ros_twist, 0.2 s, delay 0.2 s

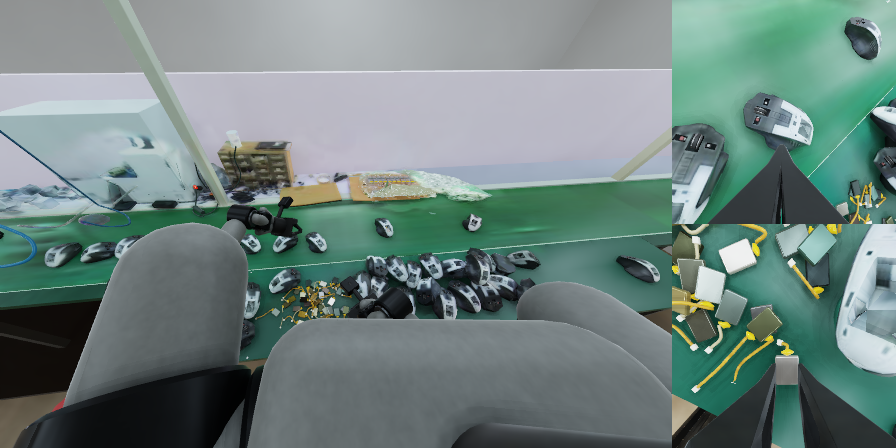R 276 -14 21, 26 19 -95, 60 -80 0, 18. L 556 201 110, 42 -58 -70, -44 -80 40, 0. Base. Camera 64 61 654, 70 0 -72, 1 -100 1

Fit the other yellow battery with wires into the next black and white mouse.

right_twist: {linear: {x: 0.107, y: 0.035, z: 0.080}, angular: {x: 0.07, y: -0.12, z: 0.05}}
right_gripper: {position: 0.011}
left_twist: {linear: {x: 0.000, y: 0.000, z: 0.000}, angular: {x: 0.00, y: 0.00, z: 0.00}}
left_gripper: {position: 0.000}
cmd_vel: {linear: {x: 0.000, y: 0.000}, angular: {z: 0.00}}
